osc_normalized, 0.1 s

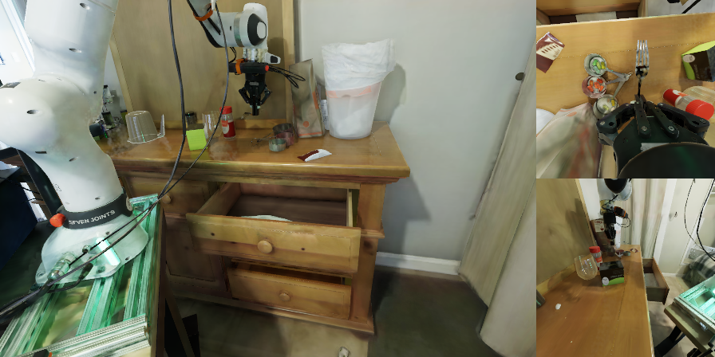R 480 398 120, -10 2 -99, -77 63 9, 7. Camera 222 -584 342, 25 86 -45, 95 -32 -8

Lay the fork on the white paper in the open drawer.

[-0.052, -0.174, -0.004, -0.035, 0.016, -0.179, 1.00]
